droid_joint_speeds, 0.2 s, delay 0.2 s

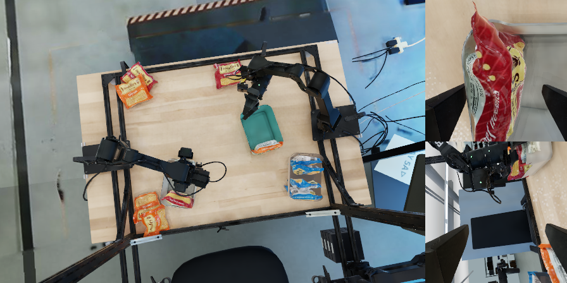R joints -38 120 79 -90 -85 -35, 63 -99 189, -82 57 -6, -2 -13 -99, 80. L joints -24 101 66 -57 -9 -7, -98 177 65, 17 -3 -99, -94 30 -17, 78. Camera -209 74 1448, 15 -2 -99, -15 -99 0

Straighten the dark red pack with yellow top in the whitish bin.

[0.00, 0.00, 0.00, 0.00, 0.00, 0.00, 0.00, -0.06, 0.06, -0.06, 0.11, -0.15, -0.07, 0.10]
